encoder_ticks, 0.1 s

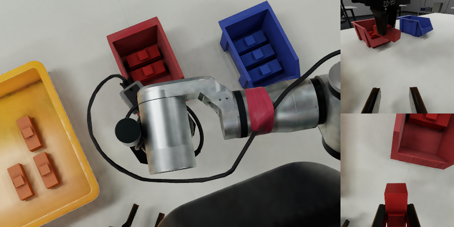R joints -70 -28 65 -94 -46 87 -25, 311 -10 100, 10 1 -100, 25 -97 2, 26. L joints 13 23 -32 -92 -12 -24 81, 187 66 49, 74 -61 -29, -64 -77 -1, 41. Camera 173 24 1000, 19 -7 -98, -35 -94 0
1247,1733,2782,974,1525,3039,1762,26,2193,2314,1690,1005,1913,1773,2971,41

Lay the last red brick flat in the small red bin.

1176,1686,2814,975,1480,2998,1494,8,2193,2314,1690,1005,1913,1773,2971,42
